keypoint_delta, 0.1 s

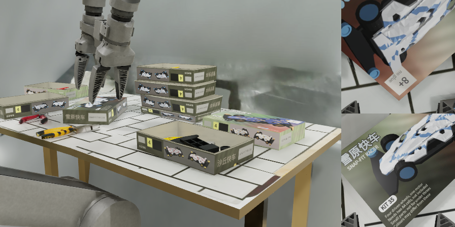R -187 186 1020, -25 92 31, 76 -1 65, 79. L -280 181 1237, -14 97 18, -79 0 -61, 79. Camera 267, 0 22 97, 100 0 0

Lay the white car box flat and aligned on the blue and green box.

R499515499496499498503499504 L502514500496500497503500503
